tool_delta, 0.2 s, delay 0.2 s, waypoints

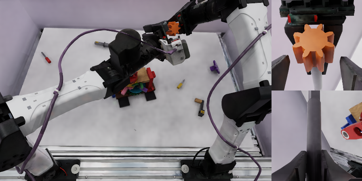R 117 379 449, -63 65 43, 48 76 -43, 16. L 114 347 390, 77 -10 63, 46 77 -45, 56. Camera 704, 3 89 46, 100 -3 0

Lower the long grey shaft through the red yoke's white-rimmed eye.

R500500500499499500484 L499502502500500500499
